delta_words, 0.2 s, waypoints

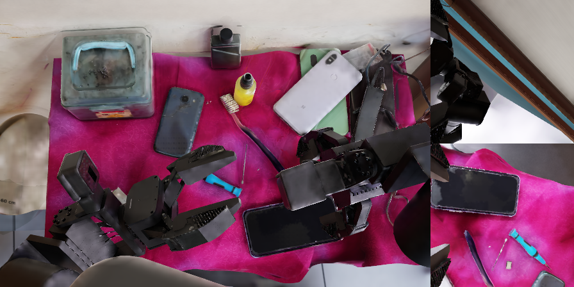R 150 846 123, -26 96 -5, -30 -3 95, 82. L 36 669 121, 89 -34 31, 3 -64 -76, 82. Camera 912, 0 97 23, 100 0 0

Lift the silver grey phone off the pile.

R right 3 down 1 away 28 tipaway 2 ccw 4 tipright 4 close 1 L right 0 tipaway 0 open 1
